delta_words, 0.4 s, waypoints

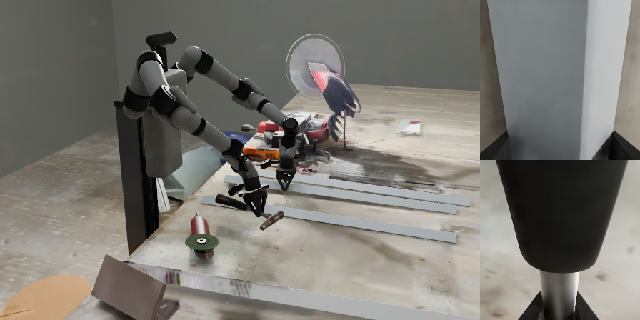R 68 763 1545, 24 95 -22, 65 1 76, 14. L 192 801 1875, 0 100 2, 31 -2 95, 49. Camera 824, 0 34 94, 100 0 0

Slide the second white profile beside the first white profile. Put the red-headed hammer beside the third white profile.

R right 99 near 32 ccw 1 tipright 1 close 14 L right 32 up 3 away 23 tipnear 1 cw 2 close 42
